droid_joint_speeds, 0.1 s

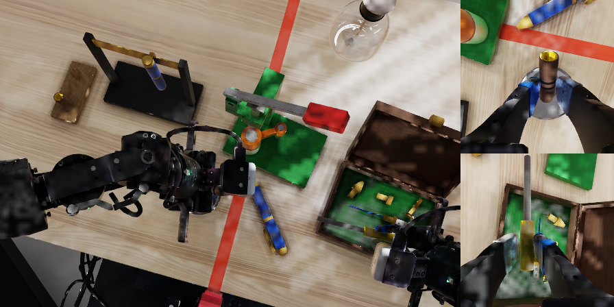R joints 17 68 -58 79 -12 26 28, 233 -216 91, 28 57 -77, 93 4 36, 13. L joints -34 -35 69 91 -37 -23 54, 235 34 74, 8 -36 -93, -98 -20 0, 15. Camera 135 -21 818, 21 6 -98, 27 -96 0

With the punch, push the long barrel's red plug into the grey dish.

[0.24, -0.25, -0.05, -0.89, -0.04, 0.53, 0.65, 1.00, 0.00, 0.00, 0.00, 0.00, 0.00, 0.00, 0.00, 1.00]
